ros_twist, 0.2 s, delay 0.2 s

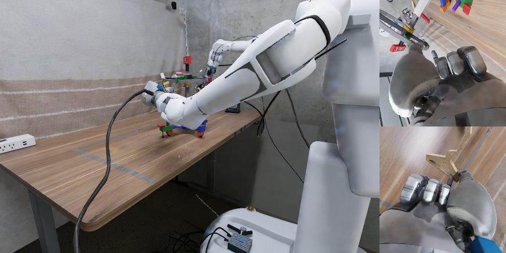R 685 -300 166, 5 79 -60, -10 61 79, 20, tips -47 -147 232, -45 -174 232, -20 -142 134, 1 -143 131, 21 -149 123. L 528 214 240, 17 -94 -29, 98 18 0, 28, tips -65 146 219, -65 183 219, -32 149 122, -11 151 120, 9 157 112. Camera -16 916 329, 50 -82 -27, -85 -52 0

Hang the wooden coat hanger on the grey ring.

right_twist: {linear: {x: 0.001, y: 0.138, z: 0.056}, angular: {x: 0.76, y: 0.10, z: -0.68}}
right_gripper: {position: 0.000}
right_thumb: {thumb_x: 0.000, thumb_y: 0.000, thumb_z: 0.000}
right_index: {index_x: 0.000, index_y: 0.000, index_z: 0.000}
right_middle: {middle_x: 0.000, middle_y: 0.000, middle_z: 0.000}
right_ring: {ring_x: 0.000, ring_y: 0.000, ring_z: 0.000}
right_little: {little_x: 0.000, little_y: 0.000, little_z: 0.000}
left_twist: {linear: {x: -0.001, y: 0.002, z: -0.006}, angular: {x: 0.00, y: 0.02, z: 0.00}}
left_gripper: {position: 0.030}
left_thumb: {thumb_x: 0.000, thumb_y: 0.000, thumb_z: 0.000}
left_index: {index_x: 0.000, index_y: 0.000, index_z: 0.000}
left_middle: {middle_x: 0.000, middle_y: 0.000, middle_z: 0.000}
left_ring: {ring_x: 0.000, ring_y: 0.000, ring_z: 0.000}
left_little: {little_x: 0.000, little_y: 0.000, little_z: 0.000}
